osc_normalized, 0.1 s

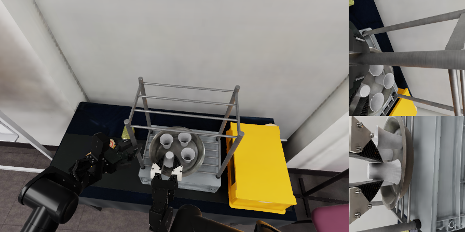R 506 66 218, 86 1 -51, -1 100 0, 40. L 493 192 349, 74 -47 -47, -53 -85 0, 18. Camera 152 3 1051, 57 7 -82, 12 -99 0

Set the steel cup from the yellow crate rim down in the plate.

[0.000, 0.000, -0.009, 0.000, 0.000, 0.000, 1.00, 0.000, 0.000, 0.000, 0.000, 0.000, 0.000, 1.00]
